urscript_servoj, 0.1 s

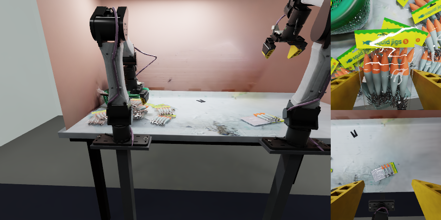R joints -12 78 98 -83 -5 -11, 281 -357 318, 46 -1 -89, 0 -100 1, 94. L joints 5 83 52 -45 3 15, 285 326 86, 24 -4 -97, -19 -98 -1, 94. Camera -519 126 329, 94 4 -33, 5 -100 0
servoj([-0.2167, 1.3686, 1.7107, -1.4467, -0.0860, -0.1969]) # right
rq_move(0) # right
servoj([0.0853, 1.4551, 0.9086, -0.7900, 0.0548, 0.2670]) # left
rq_move(0) # left

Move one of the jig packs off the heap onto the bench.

servoj([0.0891, 1.4530, 0.9169, -0.7938, 0.0622, 0.2781]) # left
